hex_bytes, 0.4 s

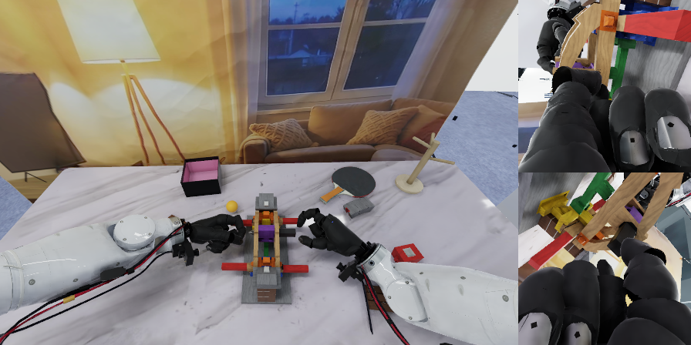R 97 494 299, -97 23 0, 0 3 -100, 23, tips -54 -114 190, -43 -145 199, -50 -116 104, -25 -109 113, -14 -106 107. L -49 510 299, 97 -8 -22, 21 74 65, 0, tips -9 132 200, -4 126 193, -23 116 122, -2 109 119, 11 106 112. Camera 619, -1 69 72, 100 2 0

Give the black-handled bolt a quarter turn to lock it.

7F880376C800800800B9E800800800800800800800800800800800800800800800806800802800800800FFF800800800800800800800800800800800800800800800
